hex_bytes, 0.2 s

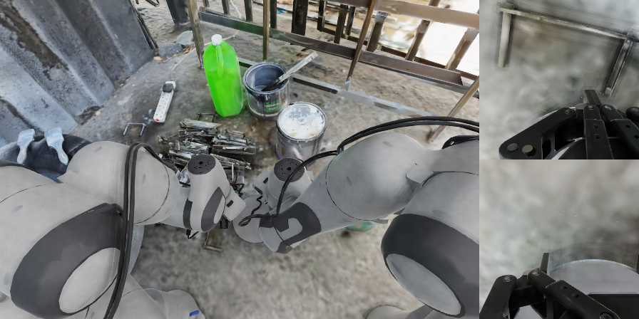R 18 912 307, -8 100 1, 3 1 -100, 88. L -143 901 306, 4 100 -6, 0 6 100, 0. Camera 935, -10 86 51, 99 12 0

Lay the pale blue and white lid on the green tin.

7EB7AB7798077F78150027EB85F77F7F580C813FFF
